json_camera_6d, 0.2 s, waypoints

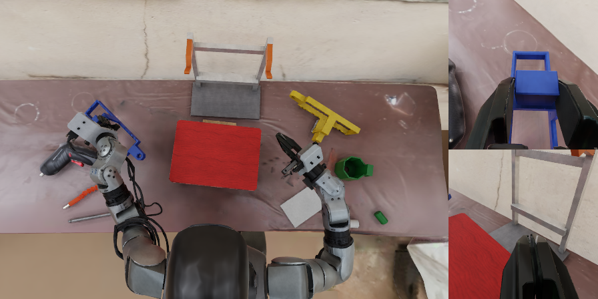R 142 -32 660, -65 -73 23, 76 -64 11, 0. L -370 -79 748, -56 -53 64, 68 -73 -1, 32. Camera 860, 2 -17 -98
{"right": {"position": [0.142, -0.032, 0.660], "rotation": [-0.065, -0.243, -0.968, 0.761, -0.640, 0.110], "gripper": 0.000}, "left": {"position": [-0.370, -0.079, 0.748], "rotation": [-0.468, -0.431, -0.771, 0.682, -0.731, -0.006], "gripper": 0.032}}

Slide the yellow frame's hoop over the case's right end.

{"right": {"position": [0.142, -0.032, 0.660], "rotation": [-0.065, -0.243, -0.968, 0.761, -0.640, 0.109], "gripper": 0.000}, "left": {"position": [-0.361, -0.075, 0.739], "rotation": [-0.544, -0.437, -0.717, 0.745, -0.644, -0.173], "gripper": 0.000}}
